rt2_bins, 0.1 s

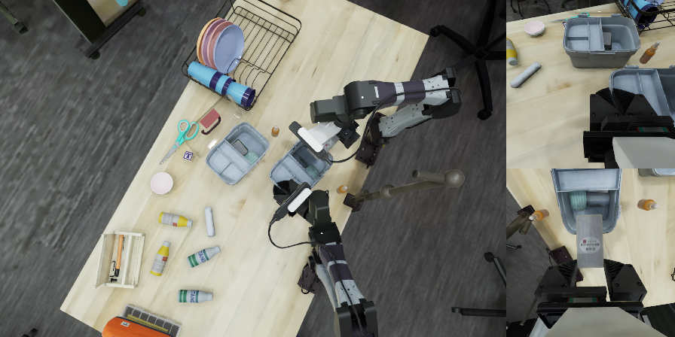R 157 -138 181, -2 5 -100, 94 -34 -4, 56. L 241 81 92, 82 -27 -51, -32 -95 -1, 4. Camera 239 257 1244, 9 -16 -98, -90 -45 -1

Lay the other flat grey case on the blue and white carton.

0 127 129 127 128 129 130 213 128 128 128 128 128 128 255
